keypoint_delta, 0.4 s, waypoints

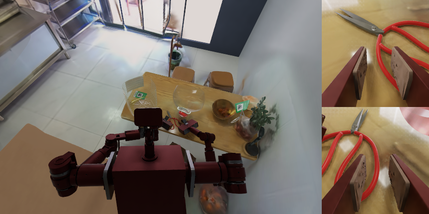R 181 1214 662, -44 55 71, 84 0 53, 22. L 70 1210 673, 39 72 58, 83 0 -56, 24. Camera 1237, 1 83 56, 100 -1 0

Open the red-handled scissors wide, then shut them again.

R499502501504500502497500497 L502503499495500501503500496
